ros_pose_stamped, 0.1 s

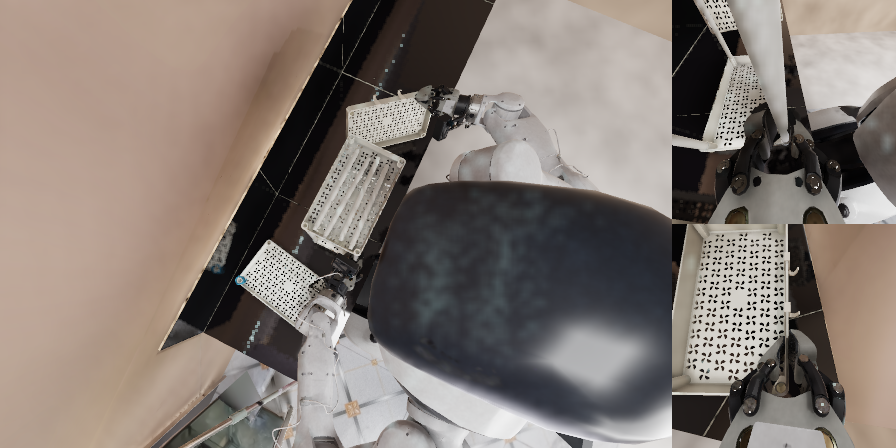R 149 -559 202, 99 0 -15, 14 -41 90, 4. L 175 -70 97, -22 -93 -31, -98 22 3, 10. Camera 218 14 1062, 5 -15 -99, -95 -31 0
right_pose: {position: {x: 0.1493, y: -0.5593, z: 0.2021}, orientation: {x: 0.637, y: 0.413, z: 0.548, w: 0.351}}
right_gripper: {position: 0.0041}
left_pose: {position: {x: 0.1747, y: -0.0700, z: 0.0974}, orientation: {x: 0.512, y: -0.627, z: 0.359, w: 0.465}}
left_gripper: {position: 0.0096}

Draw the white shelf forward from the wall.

right_pose: {position: {x: 0.1617, y: -0.5577, z: 0.2033}, orientation: {x: 0.624, y: 0.422, z: 0.556, w: 0.351}}
right_gripper: {position: 0.0000}
left_pose: {position: {x: 0.1749, y: -0.0699, z: 0.0971}, orientation: {x: 0.512, y: -0.627, z: 0.359, w: 0.464}}
left_gripper: {position: 0.0000}
